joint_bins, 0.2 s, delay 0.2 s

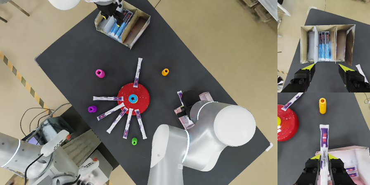R joints 31 -54 -22 83 -25 32 -39, 751 -176 103, 3 8 -100, 95 -31 0, 16. L joints -17 -50 33 62 22 19 -21, 745 349 153, 0 0 -100, 33 -94 0, 59. Camera 601 -7 845, 3 4 -100, 77 -64 0

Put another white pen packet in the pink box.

132 127 120 128 131 131 154 0 128 128 128 128 128 128 128 180
